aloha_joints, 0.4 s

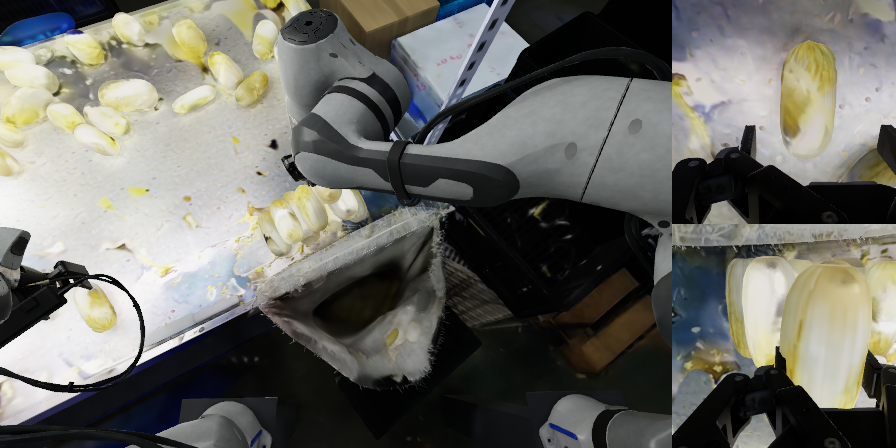R joints 28 40 26 -76 -18 112 31, 503 165 207, 0 0 -100, -43 90 0, 53. L joints 21 -7 30 -154 5 147 8, 268 680 122, 0 -1 -100, -63 77 -1, 88. Camera 132 140 830, 38 -1 -92, -2 -100 0
[0.367, -0.114, 0.517, -2.681, 0.094, 2.572, 0.133, 1.00, 0.491, 0.701, 0.456, -1.323, -0.312, 1.952, 0.542, 0.61]

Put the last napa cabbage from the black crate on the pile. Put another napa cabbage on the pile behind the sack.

[0.346, 0.087, 0.513, -2.666, -0.119, 2.733, 0.298, 1.00, 0.494, 0.740, 0.443, -1.357, -0.328, 2.023, 0.550, 0.15]
